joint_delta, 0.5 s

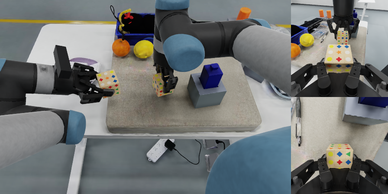R joints -171 -76 101 -115 -90 78, 528 -33 111, -1 -1 -100, -94 -35 1, 52. L joints -187 -80 134 -184 -139 42, 476 141 157, 33 -80 -50, -93 -38 0, 52. Camera 69 22 665, 58 0 -81, 2 -100 1

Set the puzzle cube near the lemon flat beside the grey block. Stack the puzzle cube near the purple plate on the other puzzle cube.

R497512526457500504460 L480485497517500500460
